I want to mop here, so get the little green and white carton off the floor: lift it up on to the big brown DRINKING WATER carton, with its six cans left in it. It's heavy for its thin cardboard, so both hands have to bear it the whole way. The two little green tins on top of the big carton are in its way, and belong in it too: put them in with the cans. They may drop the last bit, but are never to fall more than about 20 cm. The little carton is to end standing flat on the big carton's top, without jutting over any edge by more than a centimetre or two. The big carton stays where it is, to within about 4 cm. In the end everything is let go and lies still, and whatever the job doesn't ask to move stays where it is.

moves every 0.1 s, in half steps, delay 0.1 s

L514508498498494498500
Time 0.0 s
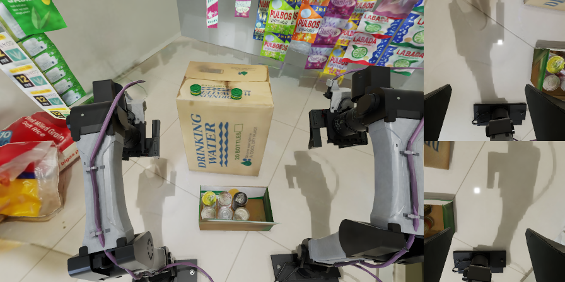C551 R580621346501587550600498502087 L443623337499589546600499504087

L531514496494488497500
L554524490493478495500
L566526488493470495500
L562524487493464495500
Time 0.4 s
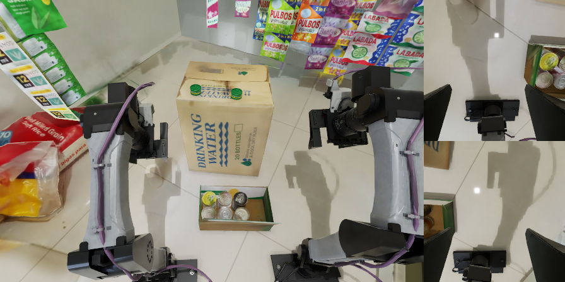C551 R580621346501587550600498502087 L450628336501592540600496507087

L562518487496460496494
L564520487496456496494
L566522486495454495500
L566524488495452495500
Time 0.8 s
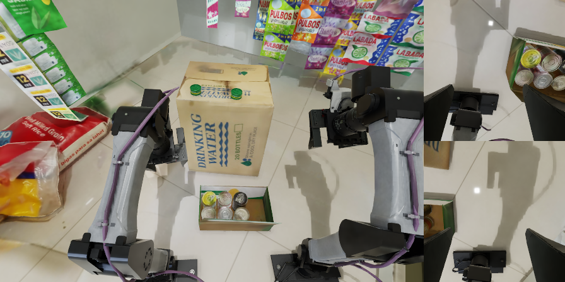C551 R580621346501587550600498502087 L463633334498595532598495520082

L566528490493452495500
L568534490489454495500
L570538490488454497494
L572540490488454497494
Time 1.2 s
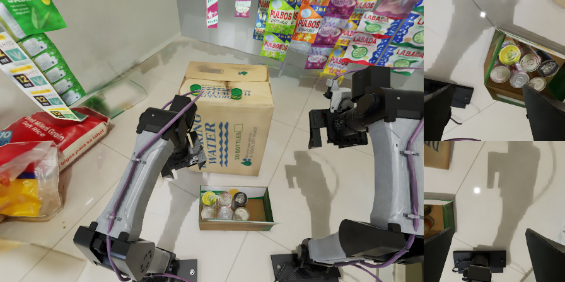C551 R580621346501587550600498502087 L476637332496596526593494537080

L570538490488454497500
L569538496488454497500
L572538501489454495500
L574538503489456495500
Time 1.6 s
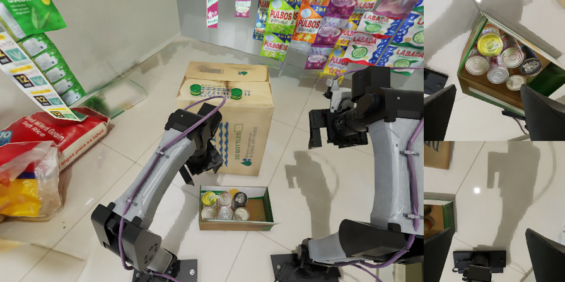C551 R580621346501587550600498502087 L489644330494598518585495553076

L550524502492466497500
L556520507493468495494
L567520512493466491494
L585524516493466489500
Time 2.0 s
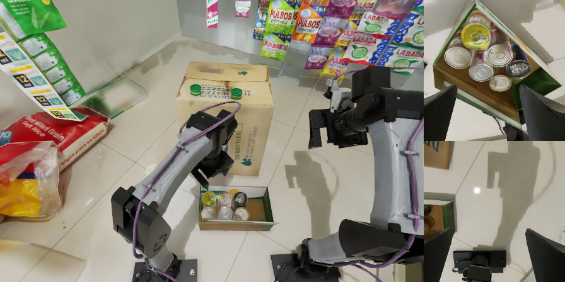C551 R580621346501587550600498502087 L499651330492599509574500567071

L567512514495472489500
L571510516495470489500
L578510519495468487500
L592518519493466487500
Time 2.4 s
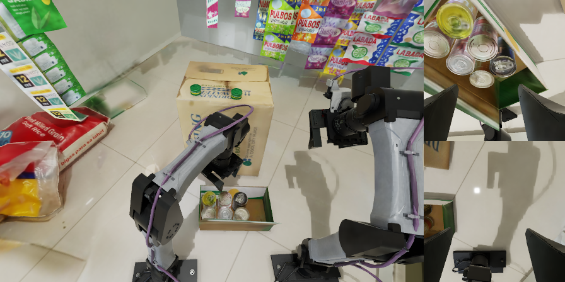C551 R580621346501587550600498502087 L508655332493600503565503576071

L571514512495472489500
L573512515495472489493
L580512520495470487493
L592520521491466487500
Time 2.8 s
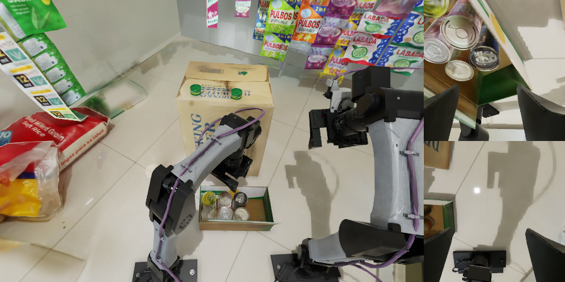C551 R580621346501587550600498502087 L518660333495600497555505583066

L573518515493472489500
L567518512493474489500
L565512514495476489500
L565514514497478490500
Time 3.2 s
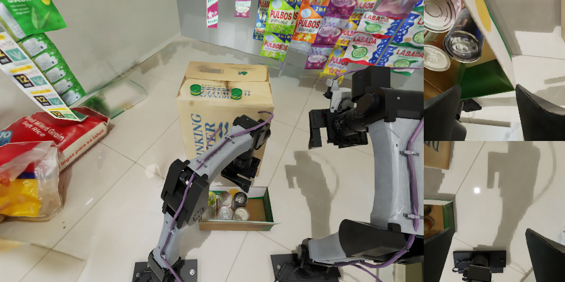C551 R580621346501587550600498502087 L528664335497600491544509589064

L559520515497480492500
L548524516495482491500
L540522517497486494500
L534524516497488494500
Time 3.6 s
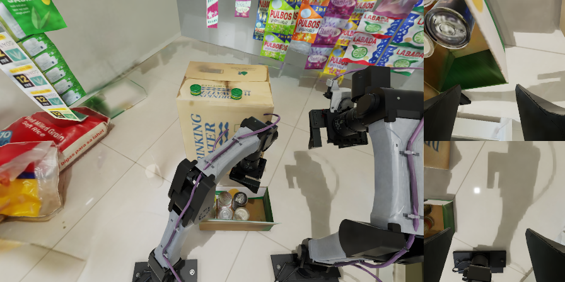C551 R580621346501587550600498502087 L534666335501599490538509592064

L532526518496490496500
L530530518496490496500
L532532520496490496500
L530536520496490498500
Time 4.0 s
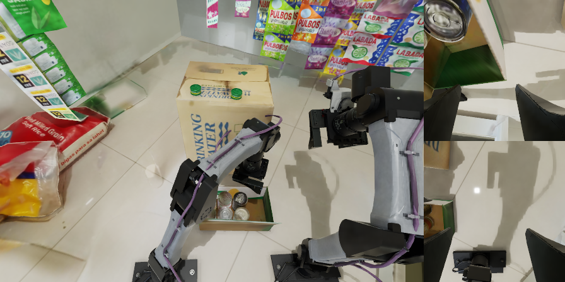C551 R580621346501587550600498502087 L537667334503599489536509593064

L526536521496490498500
L522534521498492498500
L516532520498492500500
L514530520498494500500
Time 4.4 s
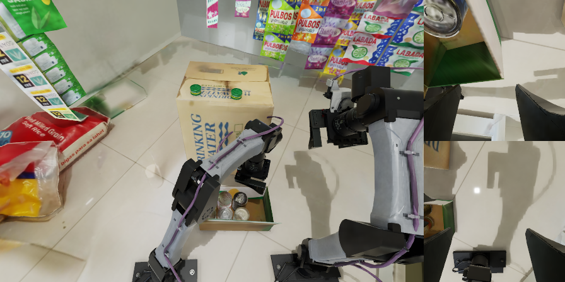C551 R580621346501587550600498502087 L539668335504599489534509594064

L512530518496494500500
L510528517
L510528517
L510528517
L510528517
L510528517
L510528517
L510528517
L510528517
L510528517
L510528517
L508526517
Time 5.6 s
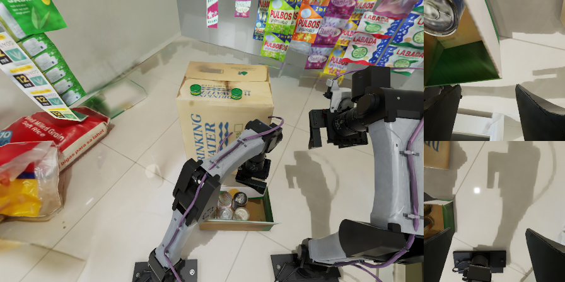C551 R580621346501587550600498502087 L540668335505599489533509594064

L504526517
L500524516
L483502506
L481476508
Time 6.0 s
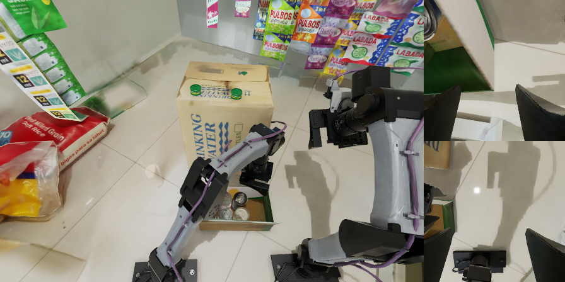C551 R580621346501587550600498502087 L543675336504599487533511594064

L481474508
L481474508
L481486508
L479498508
L475518503502498500493
L466532498500498502493
L462528496500498504495
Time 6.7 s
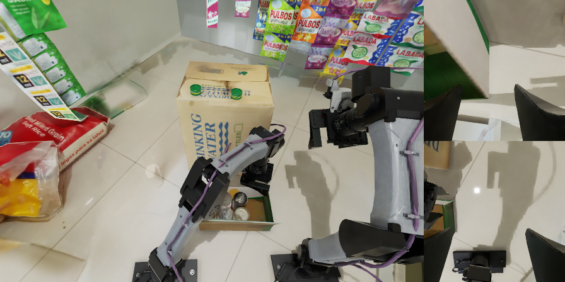C551 R580621346501587550600498502087 L545679337506599488534510594060

L460518495
L500500500500500500500
L500500500
L504490504
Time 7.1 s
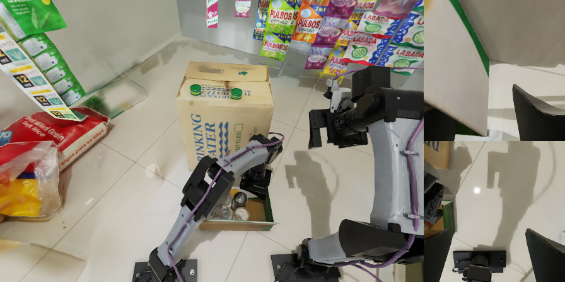C551 R580621346501587550600498502087 L545687336503599486534512593057

L498486502
L498480502
L498478500
L498478500
L498478500
L498478500
L495478495502498496477
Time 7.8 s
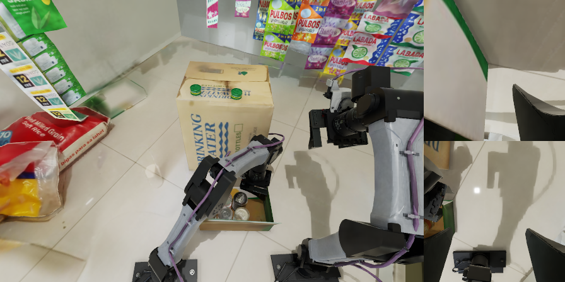C551 R580621346501587550600498502087 L545689336502599485534513593057

L493480491504496496477
L492482485507496495465
L494484485511498493476
L498486482511506495474
